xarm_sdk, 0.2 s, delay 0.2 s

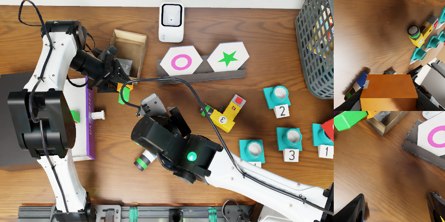R 252 38 198, 69 19 -70, 49 -84 24, 58. L 364 145 153, -18 -72 -67, 22 -69 69, 38. Camera 26 34 900, 33 -2 -94, 0 -100 2
right.set_servo_cartesian([252.0, 37.9, 197.7, 160.8, -42.1, 43.2])
right.set_gripper_position(500)
left.set_servo_cartesian([363.9, 145.3, 153.0, 134.2, 16.4, 1.5])
left.set_gripper_position(333)

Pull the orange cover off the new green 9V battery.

right.set_servo_cartesian([260.6, 50.5, 213.1, 137.9, -38.8, 75.4])
right.set_gripper_position(507)
left.set_servo_cartesian([362.3, 108.4, 157.3, 130.4, 35.3, 13.4])
left.set_gripper_position(0)
